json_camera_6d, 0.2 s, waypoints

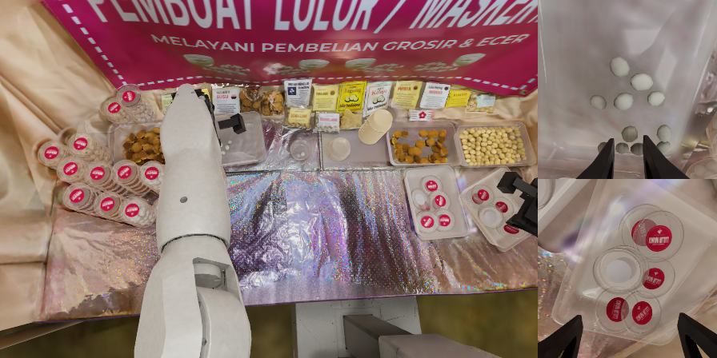R 606 76 705, 8 22 97, 58 -80 13, 74. L -164 -91 796, -3 28 96, 27 93 -26, 22. Base. Camera 775, 3 -28 -96
{"right": {"position": [0.606, 0.076, 0.705], "rotation": [-0.807, -0.558, 0.193, 0.585, -0.801, 0.129], "gripper": 0.074}, "left": {"position": [-0.164, -0.091, 0.796], "rotation": [0.963, -0.251, 0.102, 0.269, 0.927, -0.260], "gripper": 0.022}, "base": [0.000, 0.000, 0.000]}

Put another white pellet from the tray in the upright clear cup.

{"right": {"position": [0.607, 0.076, 0.705], "rotation": [-0.807, -0.558, 0.193, 0.585, -0.801, 0.128], "gripper": 0.075}, "left": {"position": [-0.165, -0.088, 0.803], "rotation": [0.963, -0.251, 0.102, 0.269, 0.927, -0.260], "gripper": 0.023}, "base": [0.000, 0.000, 0.001]}
